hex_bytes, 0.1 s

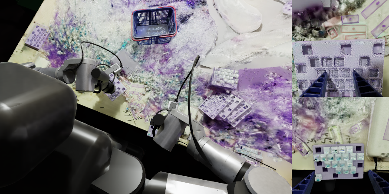R 94 810 45, 5 98 16, 95 0 -30, 86. L -187 854 254, 16 97 17, 66 2 -75, 41. Camera 925, 0 98 22, 100 0 0

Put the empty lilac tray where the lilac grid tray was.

8008008008008008002B474882E7DD8217F6760B4E
